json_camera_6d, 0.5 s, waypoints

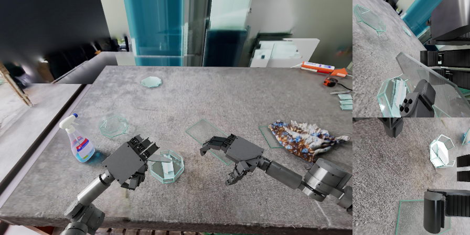R 178 192 667, -36 73 58, 34 68 -65, 122, tips -60 -28 152, -100 -166 147, -77 -187 143, -6 -90 65. L -110 143 654, 23 19 95, 38 -92 9, 0, tips -60 100 108, -55 108 108, -23 105 98, -11 105 32. Base. Camera 730, -1 -72 -69
{"right": {"position": [0.178, 0.192, 0.667], "rotation": [0.869, 0.032, 0.493, 0.341, 0.683, -0.645], "gripper": 0.122, "thumb": [-0.060, -0.028, 0.152], "index": [-0.100, -0.166, 0.147], "middle": [-0.077, -0.187, 0.143], "ring": [-0.006, -0.090, 0.065]}, "left": {"position": [-0.110, 0.143, 0.654], "rotation": [-0.895, -0.343, 0.284, 0.381, -0.921, 0.087], "gripper": 0.000, "thumb": [-0.060, 0.100, 0.108], "index": [-0.055, 0.108, 0.108], "middle": [-0.023, 0.105, 0.098], "ring": [-0.011, 0.105, 0.032]}, "base": [0.000, 0.000, 0.000]}

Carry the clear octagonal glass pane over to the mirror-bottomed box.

{"right": {"position": [0.178, 0.191, 0.667], "rotation": [0.870, 0.028, 0.492, 0.342, 0.684, -0.645], "gripper": 0.124, "thumb": [-0.060, -0.029, 0.152], "index": [-0.099, -0.165, 0.147], "middle": [-0.076, -0.186, 0.143], "ring": [-0.006, -0.090, 0.064]}, "left": {"position": [-0.096, 0.134, 0.661], "rotation": [-0.872, -0.373, 0.316, 0.414, -0.908, 0.072], "gripper": 0.000, "thumb": [-0.060, 0.100, 0.109], "index": [-0.055, 0.109, 0.109], "middle": [-0.023, 0.104, 0.097], "ring": [-0.011, 0.105, 0.032]}, "base": [0.000, 0.000, 0.000]}
